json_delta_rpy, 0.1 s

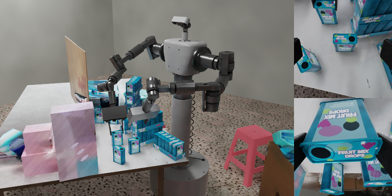R 608 47 96, 11 40 -91, -96 28 1, 73. L 580 266 241, -10 -64 -76, -99 16 -1, 94. Camera 1334 1479 922, -53 -78 -34, -83 56 0

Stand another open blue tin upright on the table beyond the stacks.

{"right": {"grip": 1.00}}
